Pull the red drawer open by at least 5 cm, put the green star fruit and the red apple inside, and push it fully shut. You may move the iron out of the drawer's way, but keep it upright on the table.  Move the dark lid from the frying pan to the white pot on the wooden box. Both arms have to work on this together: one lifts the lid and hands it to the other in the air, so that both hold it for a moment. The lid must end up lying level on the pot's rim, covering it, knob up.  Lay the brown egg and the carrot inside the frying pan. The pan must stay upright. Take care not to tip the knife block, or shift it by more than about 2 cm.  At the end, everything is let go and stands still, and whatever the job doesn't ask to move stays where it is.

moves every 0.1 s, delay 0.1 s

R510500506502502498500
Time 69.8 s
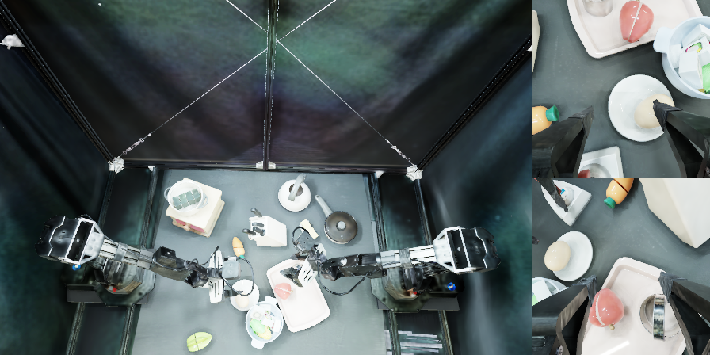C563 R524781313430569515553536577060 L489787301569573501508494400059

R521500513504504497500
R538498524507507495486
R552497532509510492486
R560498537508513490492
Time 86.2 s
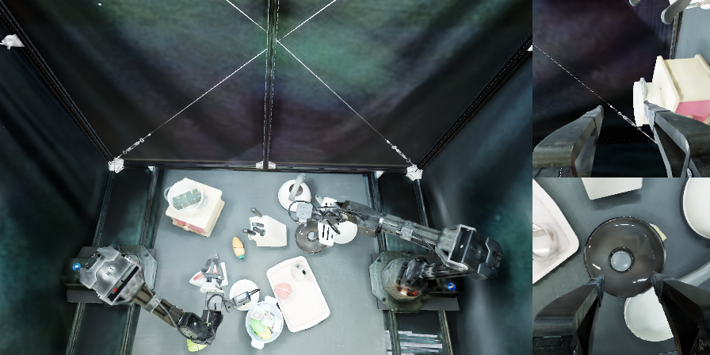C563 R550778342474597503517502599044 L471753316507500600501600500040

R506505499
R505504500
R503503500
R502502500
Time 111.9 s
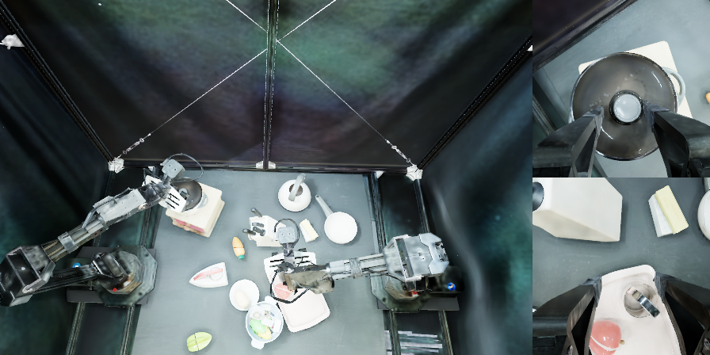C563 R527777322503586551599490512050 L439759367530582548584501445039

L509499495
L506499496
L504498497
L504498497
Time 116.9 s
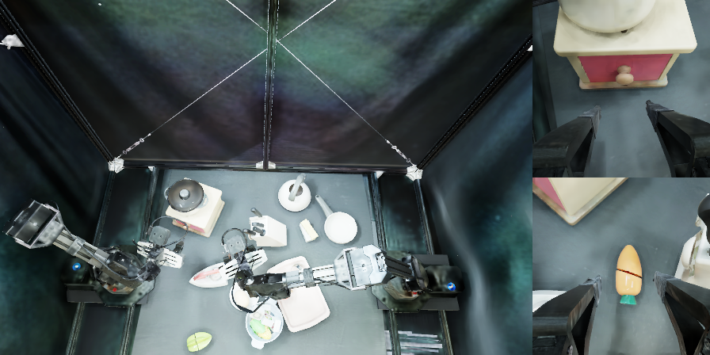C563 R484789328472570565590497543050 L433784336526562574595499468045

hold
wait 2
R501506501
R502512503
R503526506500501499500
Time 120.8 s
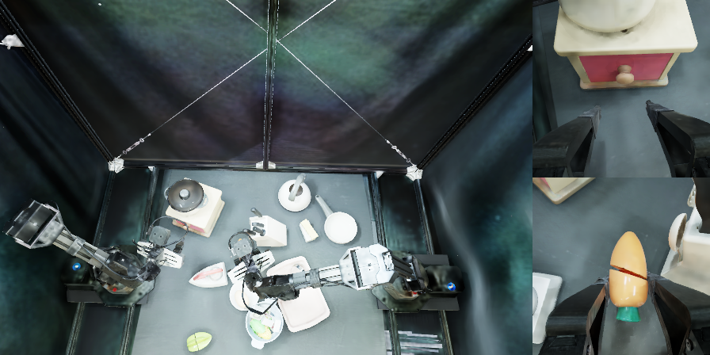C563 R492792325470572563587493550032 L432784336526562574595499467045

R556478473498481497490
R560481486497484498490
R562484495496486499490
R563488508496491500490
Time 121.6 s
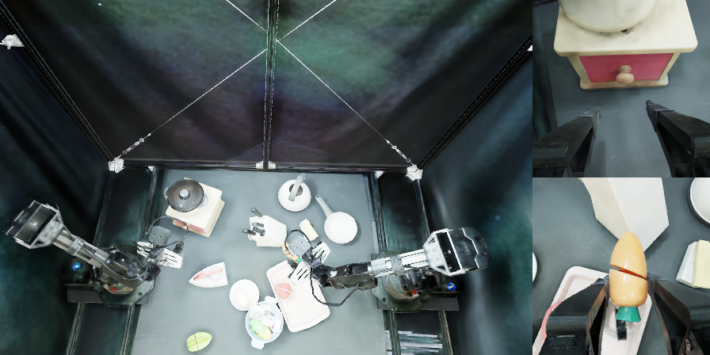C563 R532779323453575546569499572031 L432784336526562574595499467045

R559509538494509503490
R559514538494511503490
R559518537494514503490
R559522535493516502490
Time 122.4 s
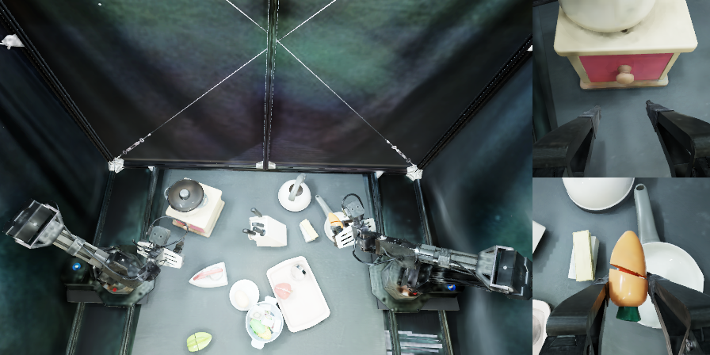C563 R569784349459575551587516546031 L432784336526562574595499467045

R510512500497502498490
R505510497498501498490
R504509497498500498490
R503509497498500498490
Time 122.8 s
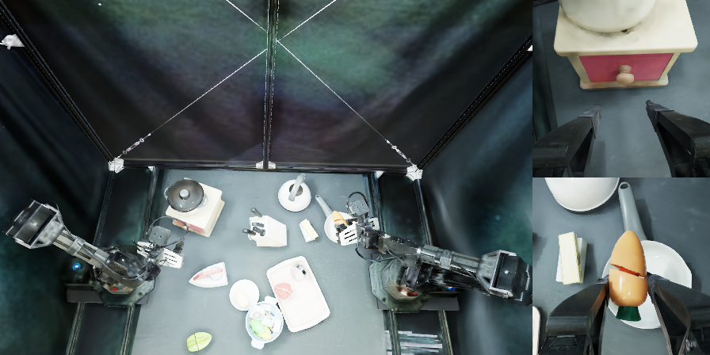C563 R572785351460576552588517543031 L432784336526562574595499467045

R503509497498500498490
R503508497498500498490
R502506498
R501503499
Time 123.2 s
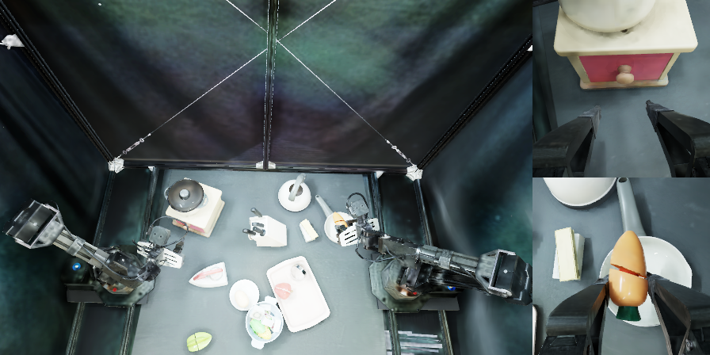C563 R573787350461577551589516544031 L432784336526562574595499467045

hold
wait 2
R500505500
R502511499
R503518499
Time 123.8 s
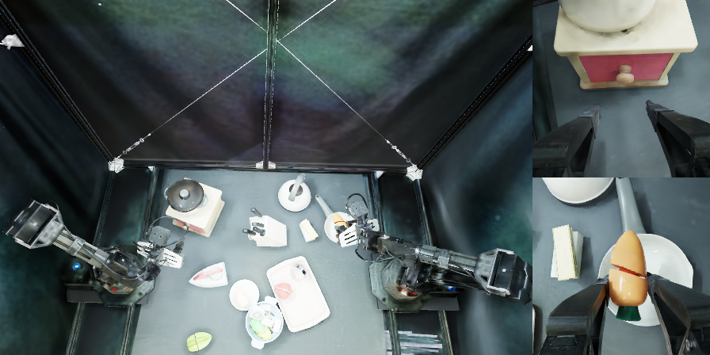C563 R573788350461577550589517543031 L432784336526562574595499467045

R503522500
R503522500
R502519501501498498490
R502517501502498498490
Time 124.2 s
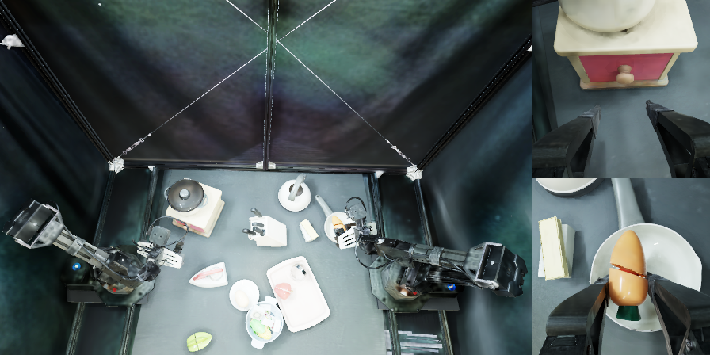C563 R573796349461577550589518541031 L432784336526562574595499467045

R501515501502498498490
R501512502502497498490
R501509502502497498490
R501505501
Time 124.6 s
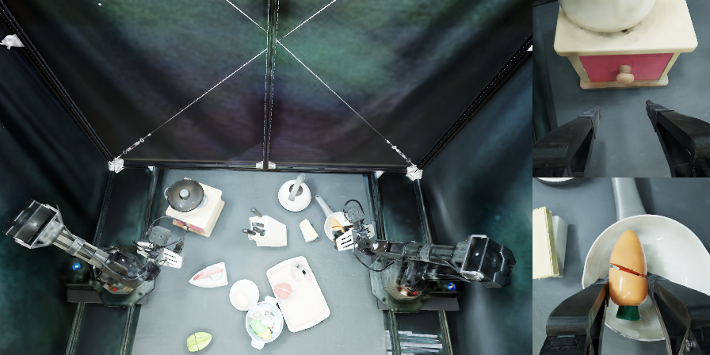C563 R573801349461577550589518542031 L432784336526562574595499467045

R502501502
R502499502
R502499502
R502499502501501500514
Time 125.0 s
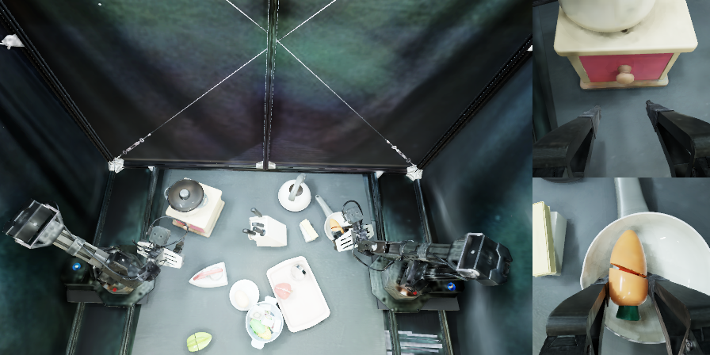C563 R573802349461578549588517544031 L432784336526562574595499467045

R502499502501501500512
R501499502501501500507
hold
hold
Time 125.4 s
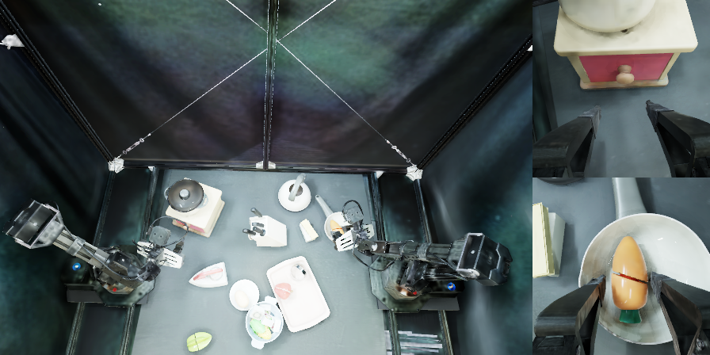C563 R573802350461577550589516544042 L432784336526562574595499467045

hold
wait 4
R500496500501499500500
R501493499502499499500
R500486499503499499500
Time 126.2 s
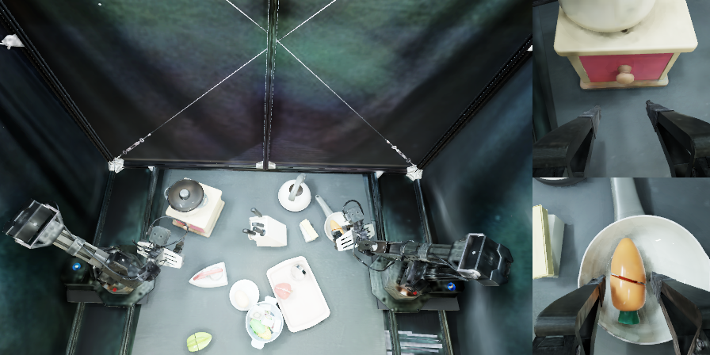C563 R573801350462577551589515544042 L432784336526562574595499467045

R499482499503499499500
R498479499
R496477500499502502500
R493477498496502503500
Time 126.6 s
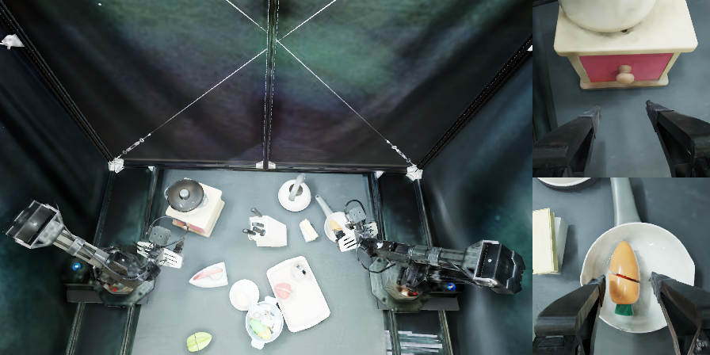C563 R575795350463576553588510546042 L432784336526562574595499467045

R490477497495501503500
R475479487494497501500
R462481478494494499500
R447484466493490494515
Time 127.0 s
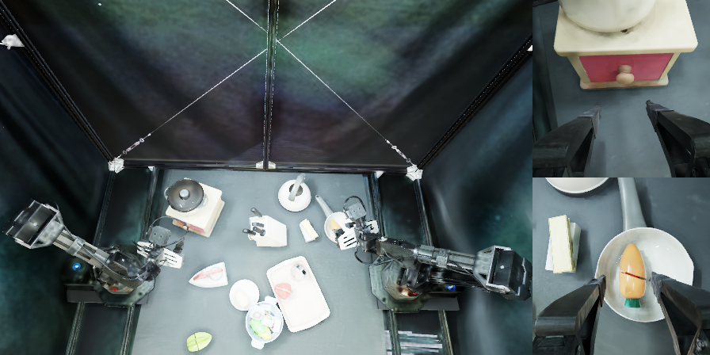C563 R571789347463579549588512547042 L432784336526562574595499467045

R439486461494488491515
R436488459494490490509
R436489458494493490500
R435490458493496490500
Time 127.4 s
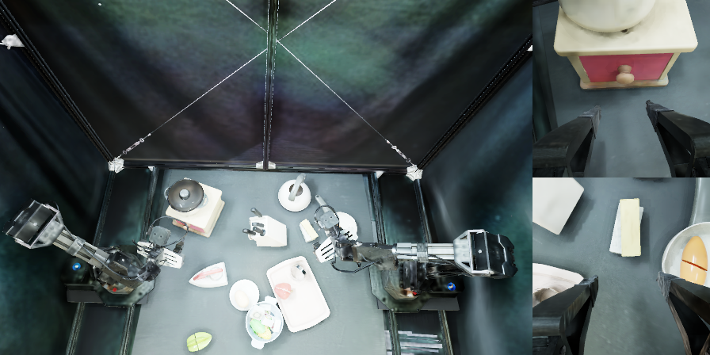C563 R552785334469587538583506556057 L432784336526562574595499467045

R435491458493497490500
R435493458493499491500
R436494457492500492500
R436496457491500492500
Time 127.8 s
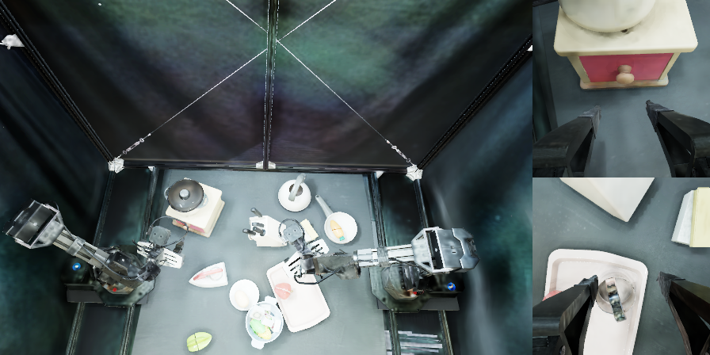C563 R531785319482594529582498557057 L432784336526562574595499467045

R436497457490500493500
R436497456489500494500
R435497456489500496500
R436498456488499497500
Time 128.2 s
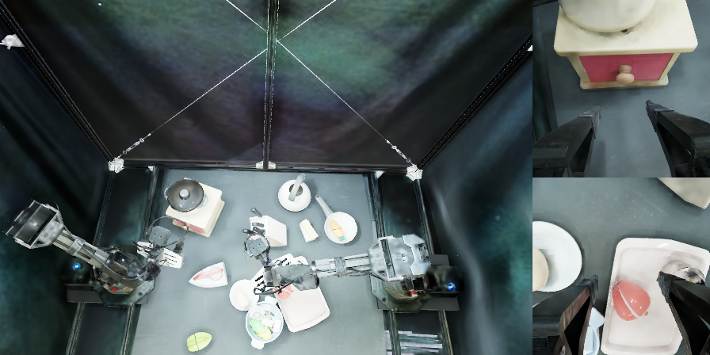C563 R511787304495598518582494556057 L432784336526562574595499467045

R437497456487499499500
R450495465489498501500
R462492474492498503500
R477489485495498504500
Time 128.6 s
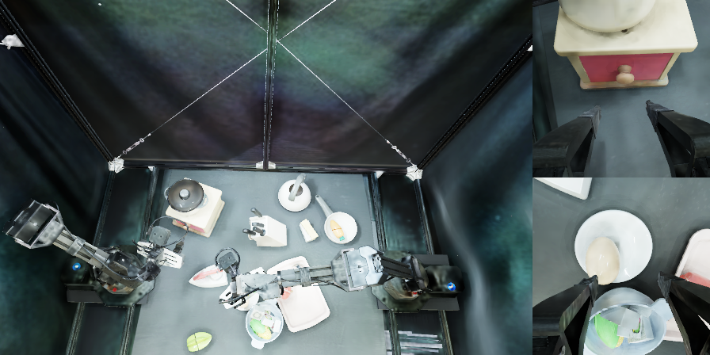C563 R493790292501600505582497557057 L432784336526562574595499467045

R487486492498498504500
R491485496499499505500
R493485497499499505500
R493485497499499505500
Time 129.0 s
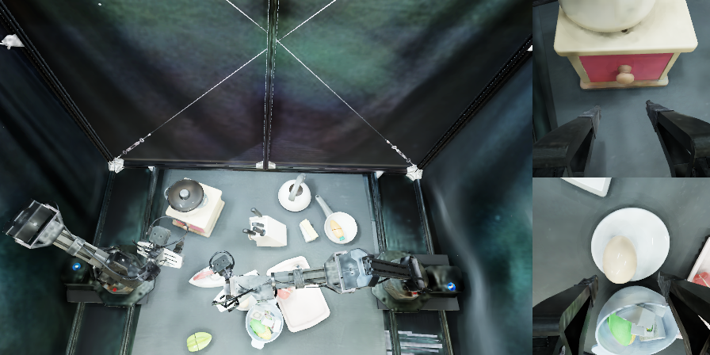C563 R490791289501600502582498558057 L432784336526562574595499467045

R493485497500499504500
R494486497500499504500
R496489498500499503500
R498491499
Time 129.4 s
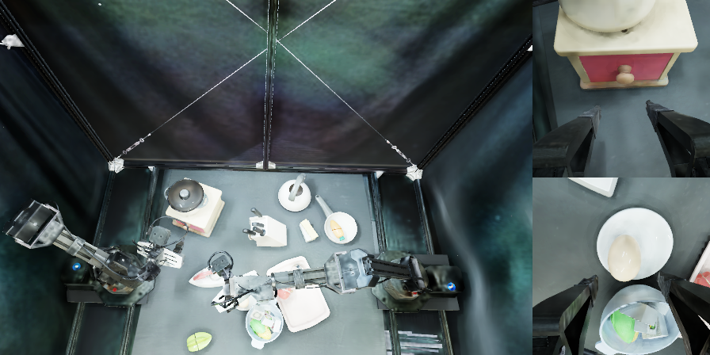C563 R489789289499600502581500558057 L432784336526562574595499467045

R498494501
R499495501
R500498501
hold
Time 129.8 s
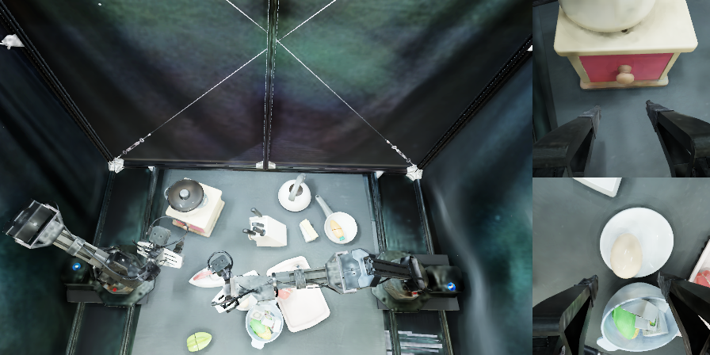C563 R488787288497600502581501559057 L432784336526562574595499467045

hold
hold
R501507500500503500500
R502514499500505500500
R504526499500506500500
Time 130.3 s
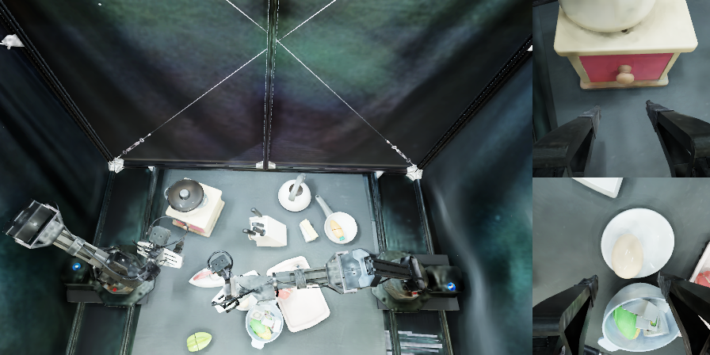C563 R488788288496600502582502558057 L432784336526562574595499467045

R505532498500506499500
R504534498500504499500
R504535498
R504531499
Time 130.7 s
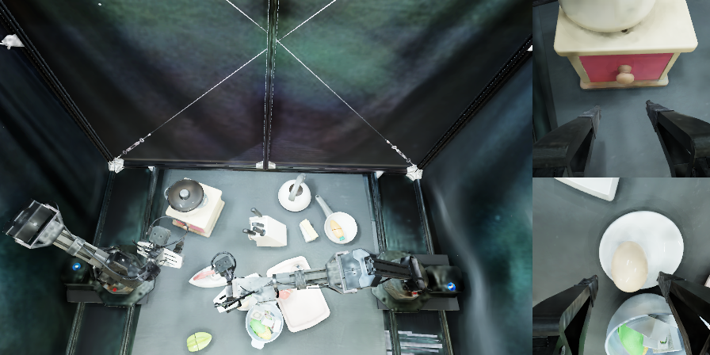C563 R488795288495600501585504553057 L432784336526562574595499467045

R505527500500501497500
R505520499500501497500
R505516499500501497500
R506514499500501497500
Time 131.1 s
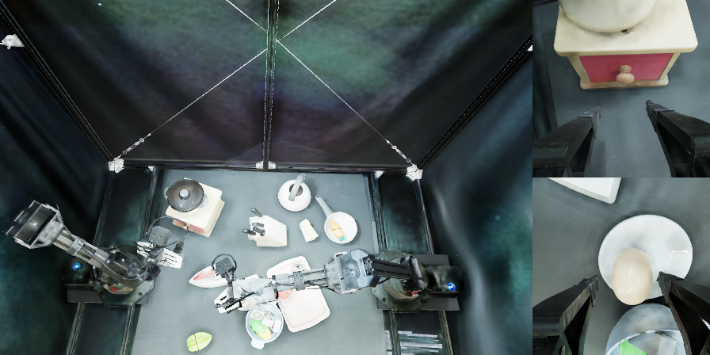C563 R488800288494600501584504553057 L432784336526562574595499467045

R506514499500501497500
R504510500
R502505500
R501503500
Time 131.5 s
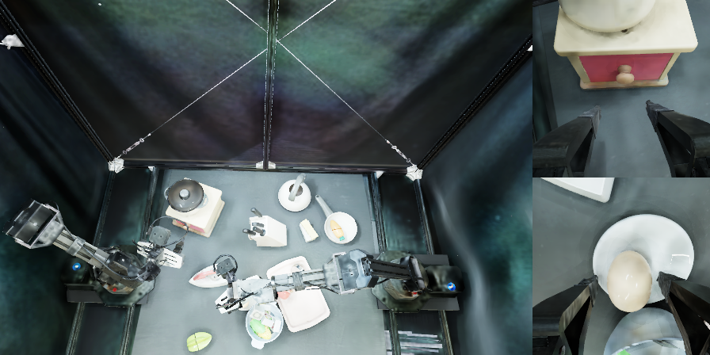C563 R489803288496600501585503553057 L432784336526562574595499467045

hold
R501501499500500499473
R500501500500500499473
R499499500500500500485
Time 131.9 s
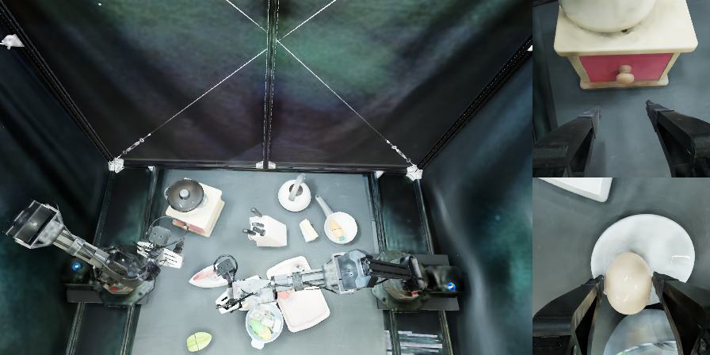C563 R489803288497600501585502552044 L432784336526562574595499467045

R499499499500500500490
R499499500500500500490
R499499500500500500490
hold
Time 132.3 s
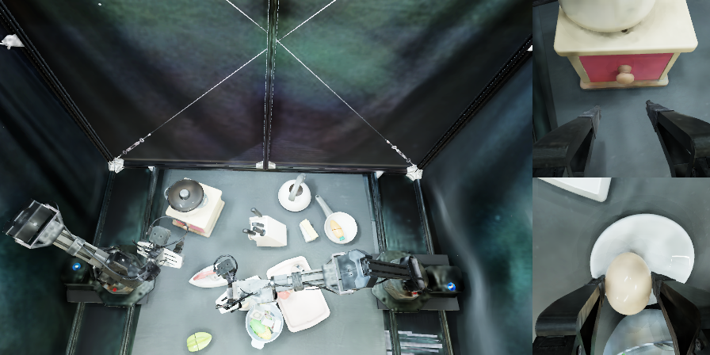C563 R489803288497600501585501552041 L432784336526562574595499467045

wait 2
R499498500
R497490501
R496481502
R501471507500499499490
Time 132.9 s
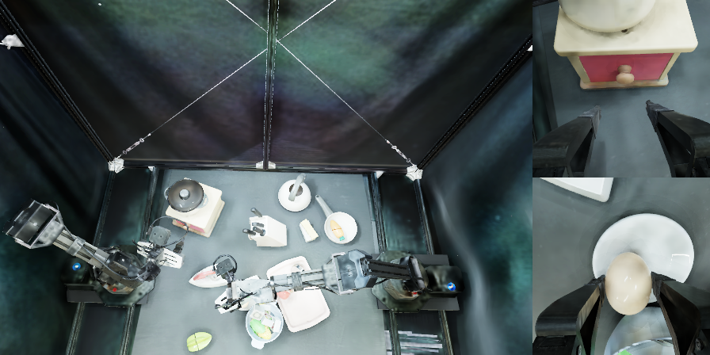C563 R489802288497600501585501552041 L432784336526562574595499467045

R506464513500497499490
R521461524500494499490
R534462533499492499490
R547470539498491498490
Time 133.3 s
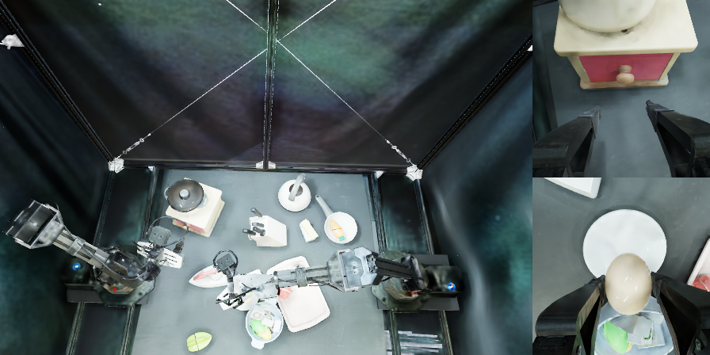C563 R493792292501600501582499557041 L432784336526562574595499467045

R553477541498491497490
R555481540498492498490
R556484539497493499490
R557488540497495500490
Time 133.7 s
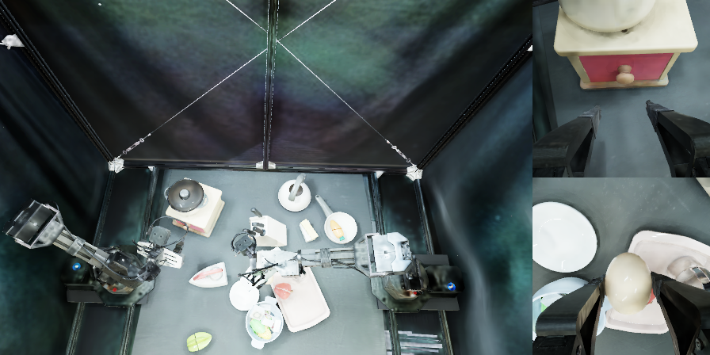C563 R511784306503600499575498566041 L432784336526562574595499467045

R558491541497496501490
R558496540496498501490
R558499539496500501490
R558503539495503501490
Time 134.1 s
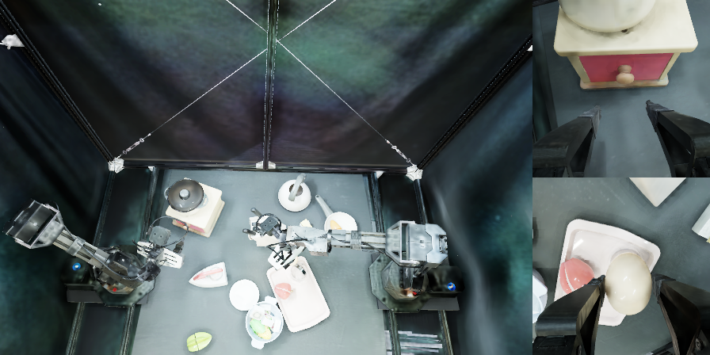C563 R530780320502600496571502570041 L432784336526562574595499467045

R558505538495504502490
R558508538495507502490
R559510536496509503490
R559512535496512503490
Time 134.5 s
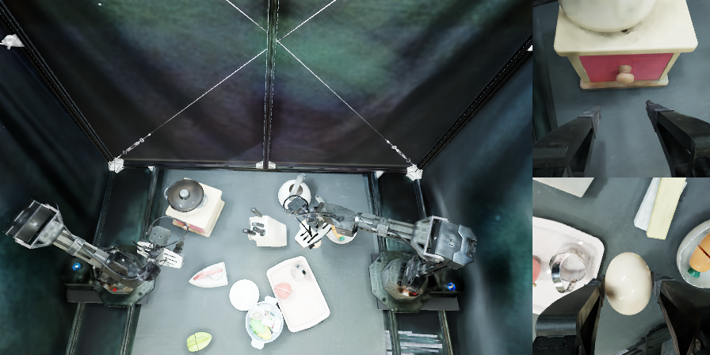C563 R550781334498600491575507566041 L432784336526562574595499467045

R560513534495514503490
R559514533495516504490
R558515532496518504490
R545514523497515503490
